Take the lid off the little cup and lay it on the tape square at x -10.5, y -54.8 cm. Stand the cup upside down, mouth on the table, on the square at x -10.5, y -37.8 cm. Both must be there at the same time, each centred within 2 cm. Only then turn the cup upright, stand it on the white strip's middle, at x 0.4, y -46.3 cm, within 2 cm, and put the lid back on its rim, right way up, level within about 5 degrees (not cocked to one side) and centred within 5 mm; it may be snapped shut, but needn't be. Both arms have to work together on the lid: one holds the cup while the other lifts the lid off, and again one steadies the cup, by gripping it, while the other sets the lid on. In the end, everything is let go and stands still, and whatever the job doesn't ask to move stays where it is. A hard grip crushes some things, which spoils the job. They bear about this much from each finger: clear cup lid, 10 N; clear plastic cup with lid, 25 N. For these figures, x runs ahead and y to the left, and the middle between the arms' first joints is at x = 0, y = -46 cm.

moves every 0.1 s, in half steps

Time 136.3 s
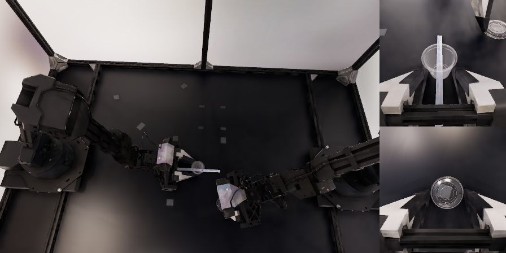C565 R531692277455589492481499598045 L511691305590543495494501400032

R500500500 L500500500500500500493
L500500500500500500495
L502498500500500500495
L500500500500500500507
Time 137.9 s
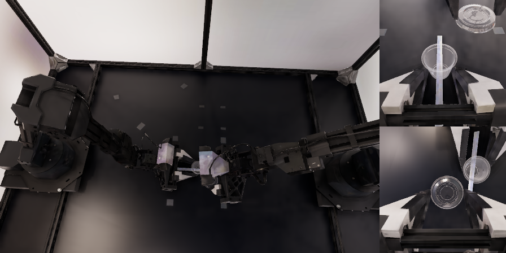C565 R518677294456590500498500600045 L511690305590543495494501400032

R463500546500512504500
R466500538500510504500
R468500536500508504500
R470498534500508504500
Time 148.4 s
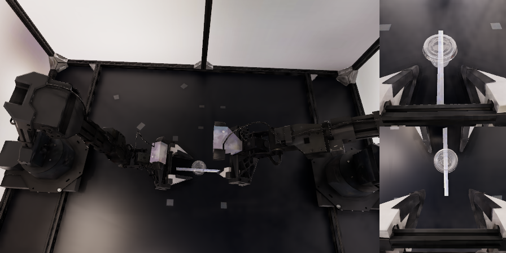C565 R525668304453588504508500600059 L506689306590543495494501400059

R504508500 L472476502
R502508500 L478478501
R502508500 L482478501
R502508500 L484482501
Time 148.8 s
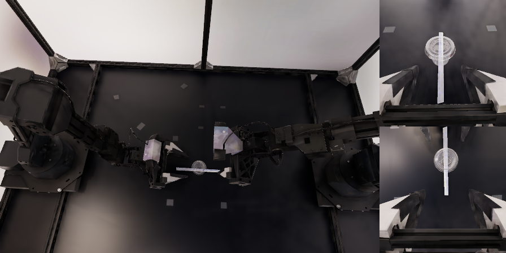C565 R526668304453588504508500600059 L502685306591542495494501400059

R500506500 L486484501
R500506500 L486486501
R500506498 L488484501
R500506498 L488488501
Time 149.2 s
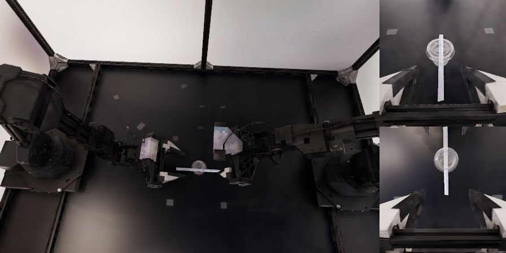C565 R526668304453588504508500600059 L501682306591542495494500400059

L492492501
L494498500
L494502500
L496502500
L496500500
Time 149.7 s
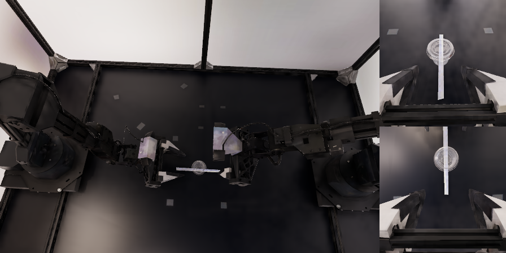C565 R526669304454589504508500600059 L500682306590543495494500400059

hold
hold
hold
hold
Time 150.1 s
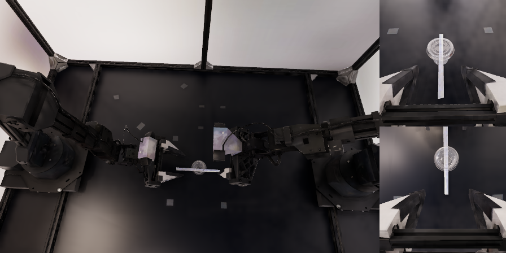C565 R526669304454589504508500600059 L500682306590543495494500400059

hold
hold
hold
hold
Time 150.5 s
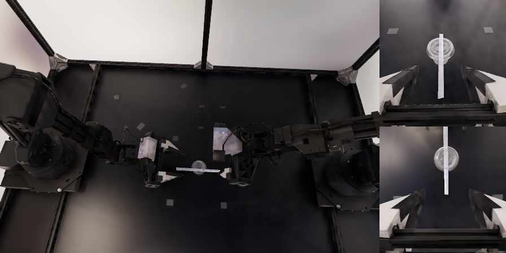C565 R526669304454589504508500600059 L500682306590543495494500400059

hold
hold
hold
hold
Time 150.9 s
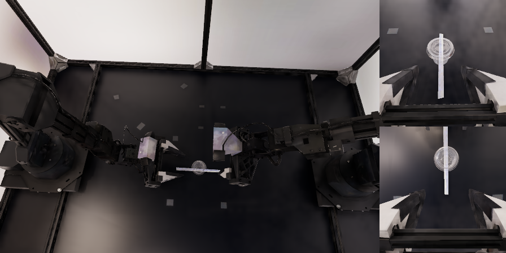C565 R526669304454589504508500600059 L500682306590543495494500400059

done
